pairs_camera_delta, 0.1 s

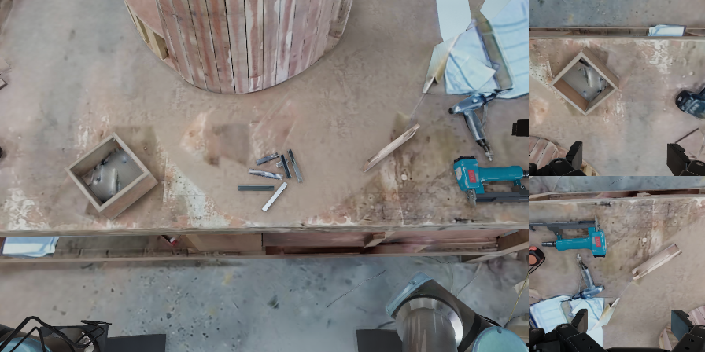R 487 -82 672, -2 -10 100, -100 -2 -2, 88. L -523 -52 666, -1 -7 100, -100 -1 -1, 87. Camera 1003, 0 -37 -93

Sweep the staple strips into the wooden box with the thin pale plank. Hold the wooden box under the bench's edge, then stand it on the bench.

R: position x=-26 y=-12 z=+78 rotation rx=-6.4 ry=+1.9 rz=+13.0 | L: position x=+40 y=+17 z=+62 rotation rx=-5.9 ry=+1.8 rz=+11.4
